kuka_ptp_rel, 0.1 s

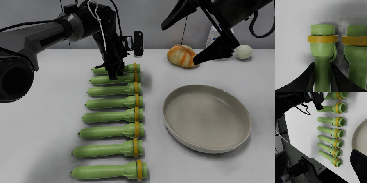R joints 9 113 -91 48 73 -7, 392 -105 207, 1 73 -69, -1 -69 -73, 99. L joints -27 155 -141 1 57 63, 546 40 19, 35 -16 -92, -94 -4 -35, 20. Camera 10 -10 429, 73 -1 -68, 0 -100 1

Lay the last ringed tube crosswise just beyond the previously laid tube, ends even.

R: GRIP(100.0)
L: PTP_REL {A1 -0.02, A2 -0.16, A3 0.30, A4 0.03, A5 -0.20, A6 -0.03}
L: GRIP(6.0)
